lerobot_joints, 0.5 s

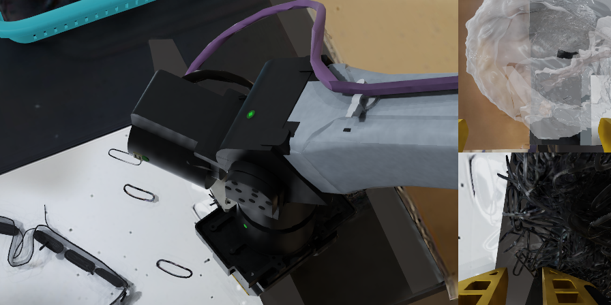R joints 41 92 49 -47 0 26, 186 -142 14, -1 0 -100, 25 -97 0, 21. L joints 12 76 98 -83 6 10, 275 347 309, 50 0 -87, 1 -100 0, 93. Camera -61 -3 889, 36 -15 -92, -38 -92 0
{"right_j1.pos": 40.9, "right_j2.pos": 92.4, "right_j3.pos": 49.2, "right_j4.pos": -47.2, "right_j5.pos": -0.5, "right_j6.pos": 26.5, "right_grip.pos": 23, "left_j1.pos": 12.0, "left_j2.pos": 76.1, "left_j3.pos": 98.0, "left_j4.pos": -82.6, "left_j5.pos": 6.2, "left_j6.pos": 10.1, "left_grip.pos": 100}

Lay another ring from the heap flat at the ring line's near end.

{"right_j1.pos": 40.9, "right_j2.pos": 92.7, "right_j3.pos": 49.1, "right_j4.pos": -47.0, "right_j5.pos": 0.0, "right_j6.pos": 26.2, "right_grip.pos": 24, "left_j1.pos": 12.0, "left_j2.pos": 76.1, "left_j3.pos": 98.0, "left_j4.pos": -82.6, "left_j5.pos": 6.2, "left_j6.pos": 10.1, "left_grip.pos": 100}
